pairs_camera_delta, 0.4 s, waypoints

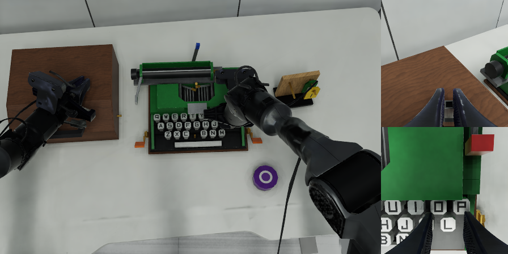R 99 -18 956, -1 16 99, 100 -3 2, 27. L -238 -97 918, 41 -64 65, 90 41 -16, 7. Camera 946, 0 -37 -93

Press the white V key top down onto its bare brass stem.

R: position x=-35 y=-23 z=-96 rotation rx=-0.1 ry=-22.0 rz=+12.3 grip=+10 | L: position x=+33 y=-6 z=-57 rotation rx=-7.2 ry=+19.7 rz=-11.2 grip=-7
